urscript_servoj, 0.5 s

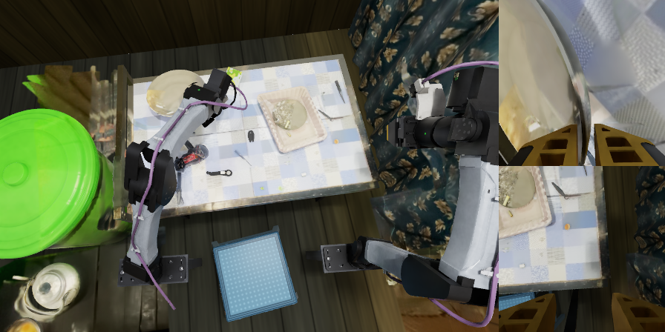R joints -13 78 100 -85 -5 -12, 276 -357 313, 45 0 -89, 0 -100 0, 34. L joints -26 136 116 -54 -34 29, 505 166 77, 45 41 -80, -61 -51 -60, 7. Camera 32 5 876, 31 -1 -95, -6 -100 -1
servoj([-0.2215, 1.3701, 1.7420, -1.4794, -0.0944, -0.2041]) # right
rq_move(161) # right
servoj([-0.4536, 2.3710, 2.0222, -0.9483, -0.5938, 0.4993]) # left
rq_move(236) # left

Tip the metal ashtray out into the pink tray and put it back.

rq_move(160) # right
servoj([-0.4263, 2.4872, 2.1185, -0.9592, -0.7026, 0.3639]) # left
rq_move(255) # left
